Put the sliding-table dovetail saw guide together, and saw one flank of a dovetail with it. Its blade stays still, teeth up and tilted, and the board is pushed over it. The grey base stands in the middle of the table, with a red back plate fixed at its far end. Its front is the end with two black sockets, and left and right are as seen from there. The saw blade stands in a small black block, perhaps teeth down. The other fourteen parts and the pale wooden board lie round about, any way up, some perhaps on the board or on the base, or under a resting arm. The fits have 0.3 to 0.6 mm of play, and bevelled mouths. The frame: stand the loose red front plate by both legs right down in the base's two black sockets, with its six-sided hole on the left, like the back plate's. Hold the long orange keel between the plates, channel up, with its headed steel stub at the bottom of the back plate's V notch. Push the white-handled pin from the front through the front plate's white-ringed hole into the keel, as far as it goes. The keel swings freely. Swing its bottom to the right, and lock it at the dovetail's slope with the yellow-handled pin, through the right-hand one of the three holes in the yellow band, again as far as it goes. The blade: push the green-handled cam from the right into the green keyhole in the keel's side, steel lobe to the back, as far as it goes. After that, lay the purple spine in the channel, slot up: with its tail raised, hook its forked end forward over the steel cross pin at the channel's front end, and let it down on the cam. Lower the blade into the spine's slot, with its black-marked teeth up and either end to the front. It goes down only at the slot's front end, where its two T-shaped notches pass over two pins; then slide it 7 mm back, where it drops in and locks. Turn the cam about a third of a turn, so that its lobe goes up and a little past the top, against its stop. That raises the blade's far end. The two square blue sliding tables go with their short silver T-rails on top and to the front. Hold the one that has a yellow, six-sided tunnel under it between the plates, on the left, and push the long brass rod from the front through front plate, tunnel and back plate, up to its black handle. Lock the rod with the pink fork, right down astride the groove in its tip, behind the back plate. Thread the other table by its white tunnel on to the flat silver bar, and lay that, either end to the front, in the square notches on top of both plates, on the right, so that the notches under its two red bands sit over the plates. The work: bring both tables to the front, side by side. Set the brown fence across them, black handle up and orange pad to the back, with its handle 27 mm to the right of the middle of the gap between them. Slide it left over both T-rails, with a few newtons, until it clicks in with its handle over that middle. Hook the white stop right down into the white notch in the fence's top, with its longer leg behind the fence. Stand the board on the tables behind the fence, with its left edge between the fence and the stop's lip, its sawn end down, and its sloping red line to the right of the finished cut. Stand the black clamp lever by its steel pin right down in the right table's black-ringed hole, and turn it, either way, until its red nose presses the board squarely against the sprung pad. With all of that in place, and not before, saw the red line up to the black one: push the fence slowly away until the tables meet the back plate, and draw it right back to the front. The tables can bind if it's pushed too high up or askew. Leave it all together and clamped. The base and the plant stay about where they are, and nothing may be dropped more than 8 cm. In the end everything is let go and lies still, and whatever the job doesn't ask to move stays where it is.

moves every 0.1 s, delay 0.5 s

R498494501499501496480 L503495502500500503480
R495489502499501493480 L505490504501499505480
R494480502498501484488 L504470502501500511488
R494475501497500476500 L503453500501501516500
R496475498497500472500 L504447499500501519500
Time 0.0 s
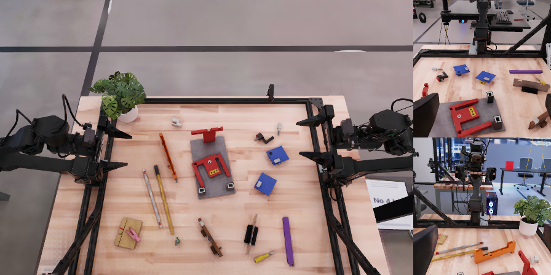C564 R563661328400503503503495600080 L447676325597525498498499400080

R496481499497500470500 L507453499500501520500
R499486499498500473500 L508464499501500518500
R500493500498501475500 L509473499501500516500
R500497498499500483500 L507485499500500511500
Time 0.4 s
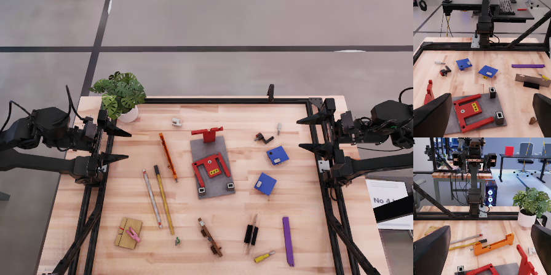C564 R561655328402518504503497600061 L448667326594535499500499400061

R500499500499500490500 L504492499500500507500
R499501500499500495500 L503497499
L500497500
hold
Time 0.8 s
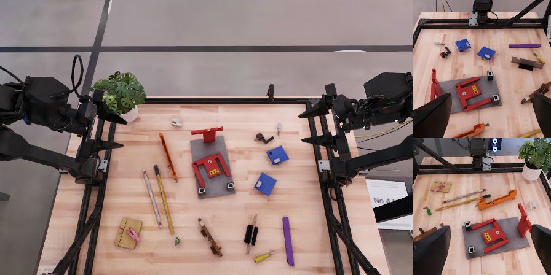C564 R561647328416554502502500600061 L451650325581558499498500400061

hold
hold
hold
R492504501499502499500
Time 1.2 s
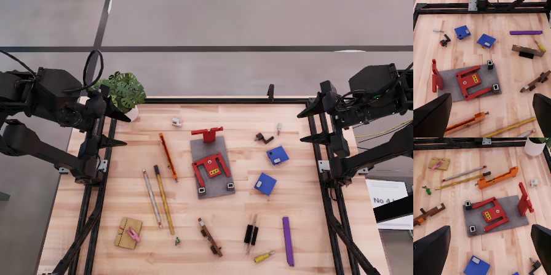C564 R560648328425566502503501600061 L453647325575566499498500400061

R484509502497504497500
R466522504493510492500
R453532506490514489500
R449540506489517488500
R449545505489517488500
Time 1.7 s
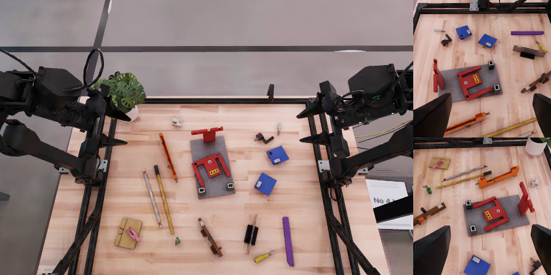C564 R560648328425566502503501600061 L453647325575566499499500400061

R452549505490518488500
R455552505491518488500
R459555505493519489500
R462558504493519489500
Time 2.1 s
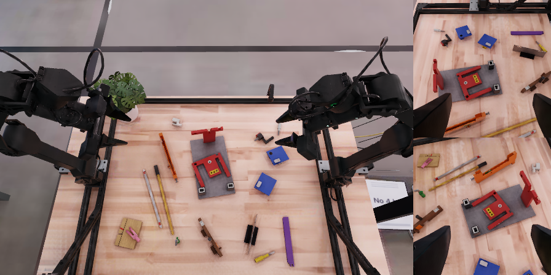C564 R545658329434575505518510598061 L453647325575566499499500400061

R467561504494519489500
R471562505495519490500
R476565504497520490500
R480566504497520490500
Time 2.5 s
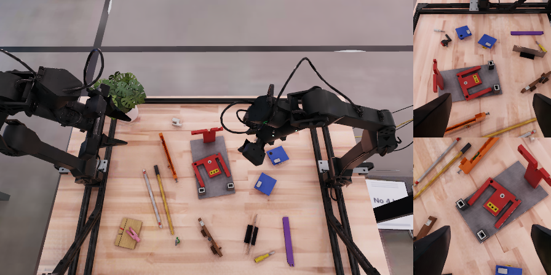C564 R527678331449586510545517588061 L453647325575566499499500400061

R485567504498519491500
R488568504499519491500
R494562503500517492500
R498555503500515493500
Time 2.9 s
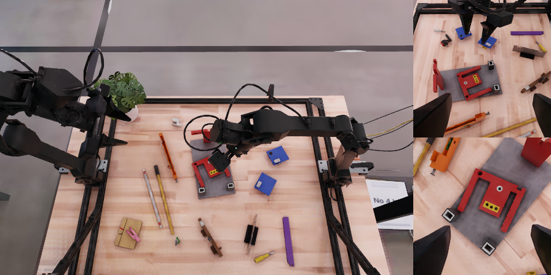C564 R514703333466593515569514571061 L453647325575566499499500400061

R499537501501510495500
R500524501501507497500
R500510500501503499500
R500503500
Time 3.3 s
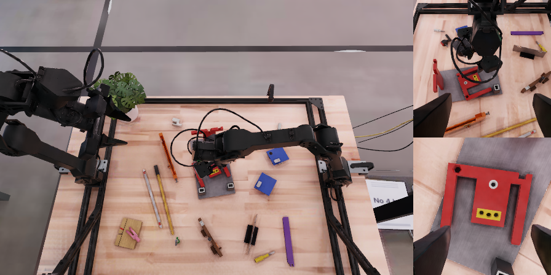C564 R509729335483596520586505550061 L453647325575566499499500400061

hold
hold
hold
hold
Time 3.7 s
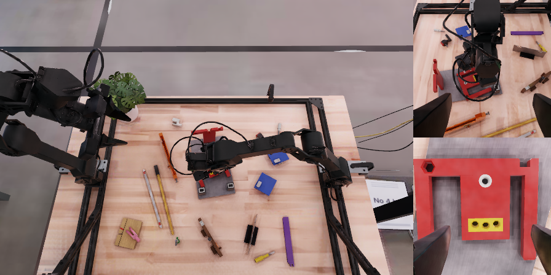C564 R509743335492597523592499538061 L453647325575566499499500400061

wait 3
R498510501
R496519503
R496524505499500500500
R497524505
R498517503
R500511503
R499504501
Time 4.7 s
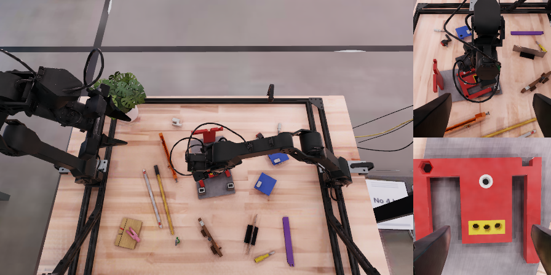C564 R508746336492597523593499538061 L453647325575566499499500400061

hold
hold
hold
hold
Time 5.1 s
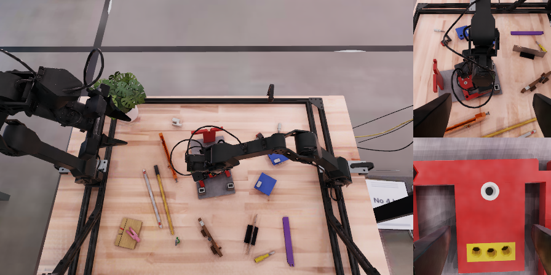C564 R507754338492597523593499538061 L453647325575566499499500400061

L505503501497496500464
R500499501 L509506503493492501464
L518514507485482501476
L524519511480474502494
R500500499500500500460 L528524514476468502500
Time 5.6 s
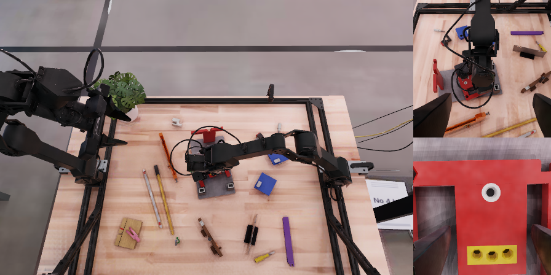C564 R507754338491597523593499538061 L453647325575566499499500400061

R499499500500500500460 L528525514476467501500
R500500500500500500460 L526527514476467499500
R500499500500500500460 L525528514476467498500
R501496500500500500460 L521527513479470498500
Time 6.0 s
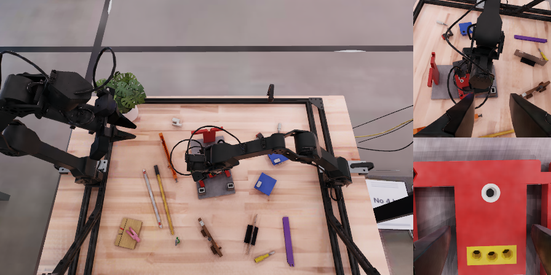C564 R507754338492597523593499538061 L458651327574567503516487402026

R500492500 L517524512482473498500
R499482500 L511516508488481497500
R499475500 L507510505493488498500
R491469501503494506490 L503505503497495499500
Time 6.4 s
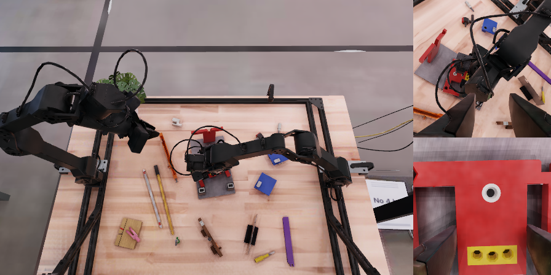C564 R507754338492597523593499538050 L469662333570570513556458428025

R483468501506488511490
R471457502512479519490
R464448501517474524490
R466438500521474525490
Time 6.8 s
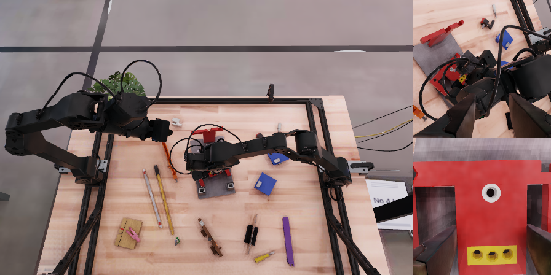C564 R507750338492597523593499538050 L475670337566572521573444461025

R473435500523477525490
R483431500524481524490
R488430499525484523490
R496435500522490519490
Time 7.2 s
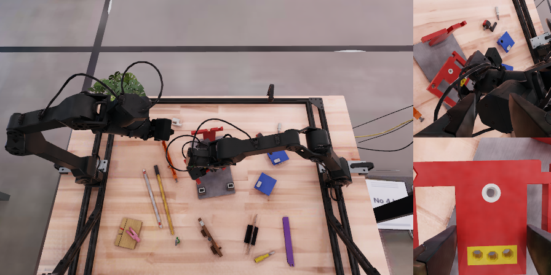C564 R499736338469591528582510557050 L476671337566572522574443464025

R502442499520493516490
R504460500514496511490
R503475501509498508490
R502489501503499504490
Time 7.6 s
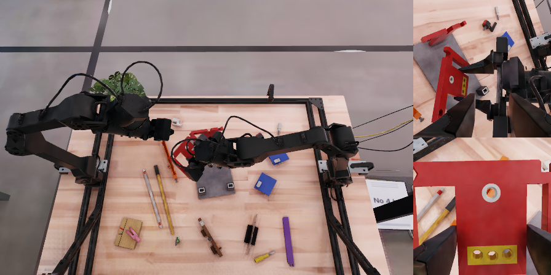C564 R488710338431563536555511583050 L476671337566572522574443464025

R501495500
hold
hold
hold
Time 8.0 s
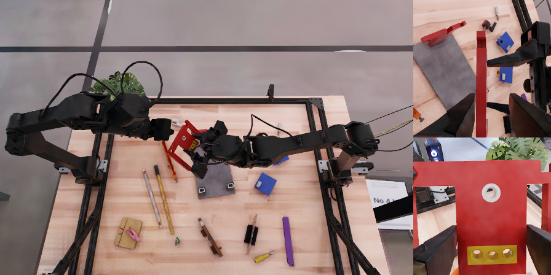C564 R488690338417538541544500590050 L476671337566572522574443464025

L505505501
L509511502501499500500
L514517504
L516518505501498499500
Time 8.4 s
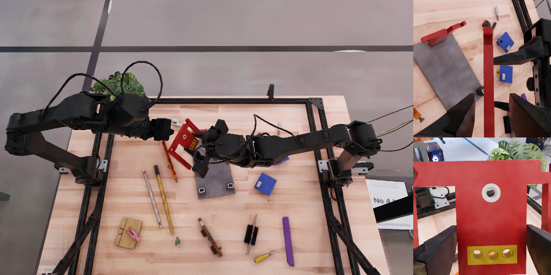C564 R488689338416536541543500590050 L476671337566572522574443464025

L514516505
L512512504
L508508503
L505506502
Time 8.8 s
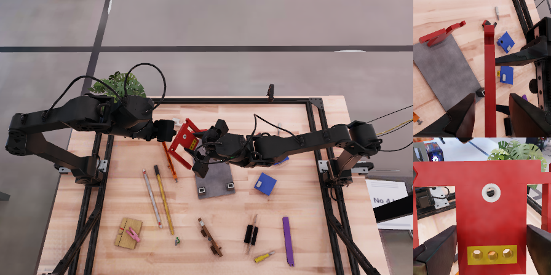C564 R488688338416536541544500590050 L478674338566572523574443464025

L502503501
hold
L501500500500500500475
L501500500500500500475
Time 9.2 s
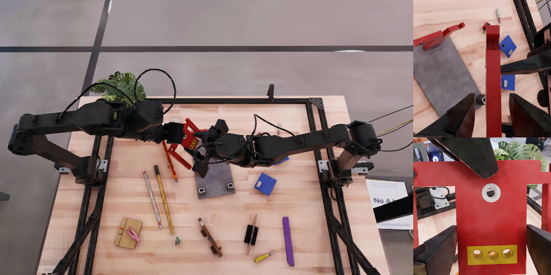C564 R488688338416536541544500590050 L483680339566571524574443465025

L500500500500500500487
L500500500500500500491
L500500500500500501491
L500500500500500500491
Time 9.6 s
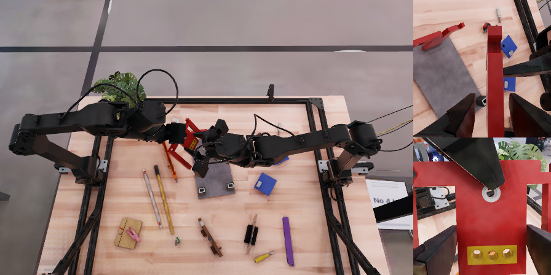C564 R488688338416536541544500590050 L484681340566571524574443465020

hold
hold
hold
hold
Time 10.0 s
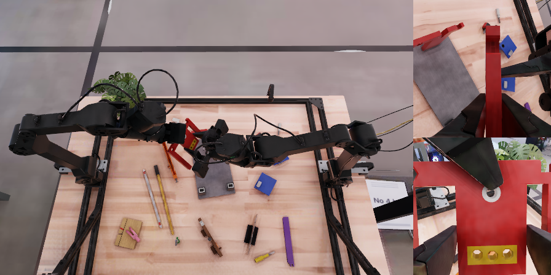C564 R488688338416536541544500590050 L484681340566571524574443465010

hold
hold
hold
R500500500500500500514
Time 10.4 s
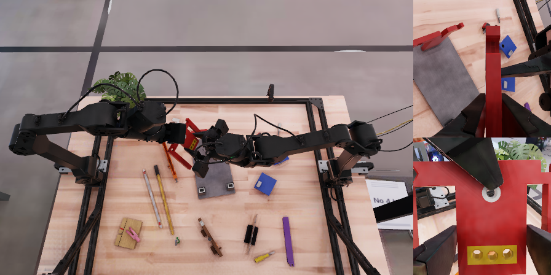C564 R488688338416536541544500590050 L484681340567571524574442465010

R500500500500500500512
R500500499500500500510
hold
R506497497
R512496495
R515494492
R516494491
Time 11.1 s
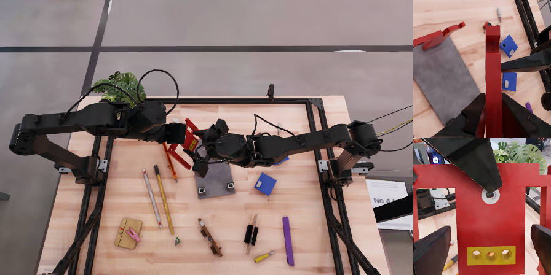C564 R488688338416535541544500590061 L484681340566571524574443465010

R517494496500498499500 L507505497503504503491
R518496501500497497500 L514510493506509505491
R531496505499493495500 L528523484512520510491
R545495506499490493500 L538533477517528513491
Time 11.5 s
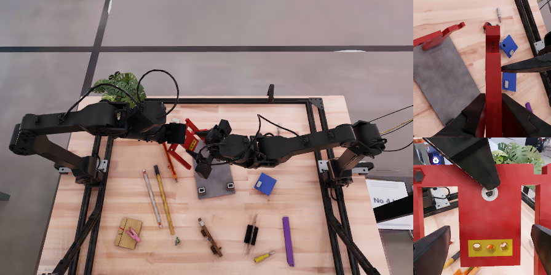C564 R491687336416535541544500590061 L484681340566571524574443465010

R553500503499488492500 L542543472519533515491
R556503500499487492500 L541546470519534515491
R557508496499487493500 L536548469518534513491
R556510494498488493500 L531549469517533512491
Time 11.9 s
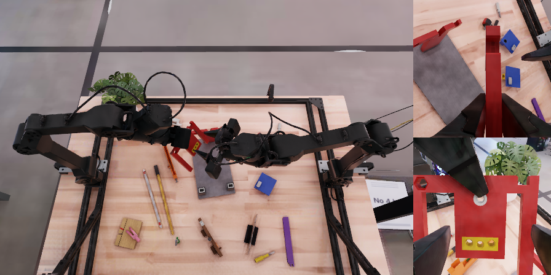C564 R499684336416537538541499591061 L488684338564573523573449455010

R549512492498489494500 L524542474514527510491
R544513492498491495500 L518535478511523508491
R530510493498493497500 L510525488505513504491
R519507495499496498500 L504518496502505501491
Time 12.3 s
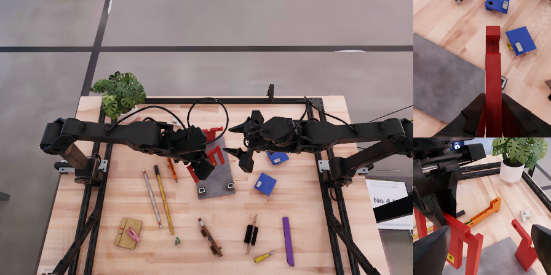C564 R520684337415547524526498597061 L504702327557581514551479416010

R508503498 L500511500
R502502498 L500508500
L500504500
L499502499
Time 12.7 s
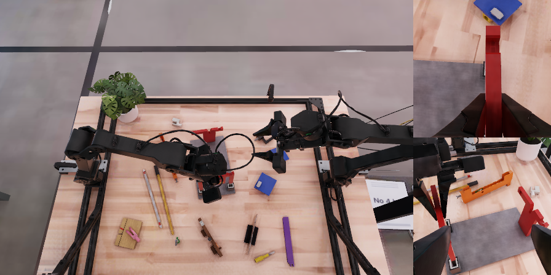C564 R539687334416553510512500599061 L512718317549586509519499402010

hold
hold
hold
hold
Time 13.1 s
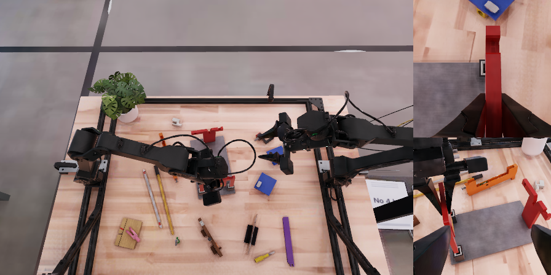C564 R542689333416554508509500600061 L513722316549587508516500401010

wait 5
L500503501499500502491
L501506504499500503491
L501508502
L501509501
L500509499
L500510500
L500510500
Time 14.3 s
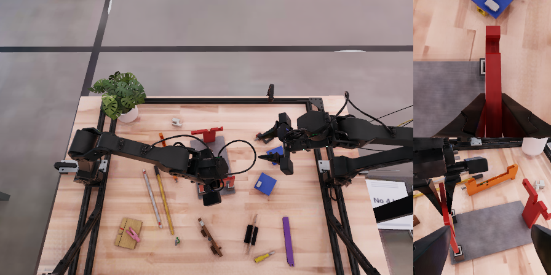C564 R542689333416554508509500600061 L513723317548587508516500401010

L500511500
L500511500
L500511500
L500509500
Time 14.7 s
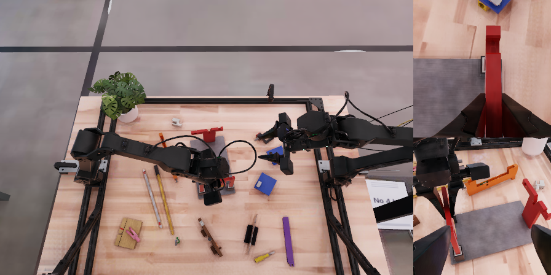C564 R542689333416554508509500600061 L513726317547588507516499401010

L500509500
L500506500
L500502500
L500502500
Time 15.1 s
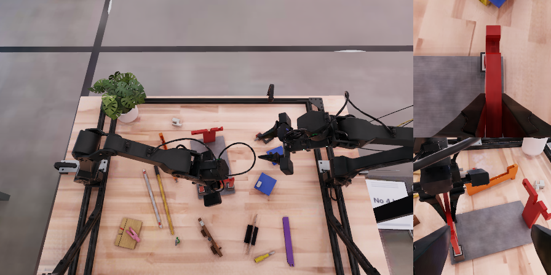C564 R542689333416554508509500600061 L513730317547588507516499401010

hold
L499503500
L499503500
L500502500
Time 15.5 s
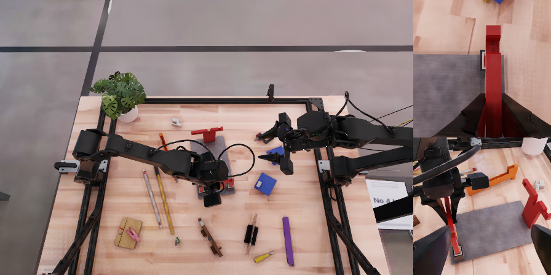C564 R542689333416554508509500600061 L513732317548588507516499401010

hold
L500501500500500500514
L500499500500500500512
L499501500500500501510
L501497500
L499495500
L497493499
L493486499
L491481499
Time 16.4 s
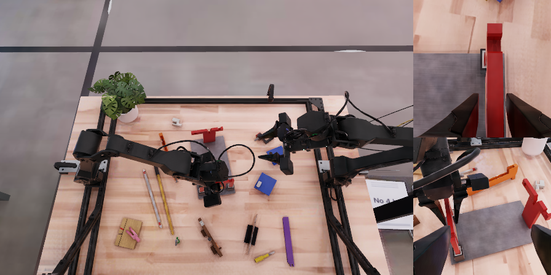C564 R542689333416554508509500600061 L513733317547588507516500401021

L486486509498491501512
L482492518495482503512
L473499533492468506508
L465503541491459507500
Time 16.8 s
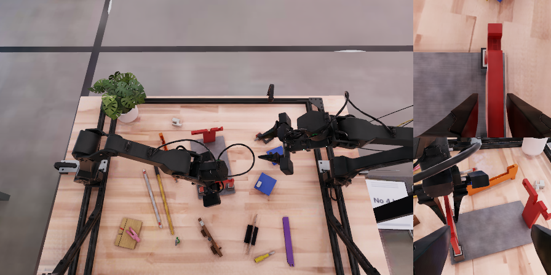C564 R542689333416554508509500600061 L512731317547588507516500401021

L461506544492455507500
L459507541493455506500
L457509538494454505500
L455512536496453504500
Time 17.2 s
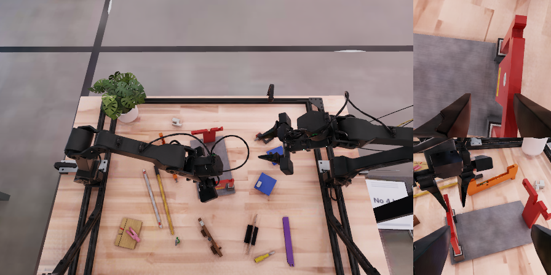C564 R542689333416554508509500600061 L505727322542590511533497406032

L454516533498453504500
L453519531499454504500
L456517525501459503500
L459515520503463502500
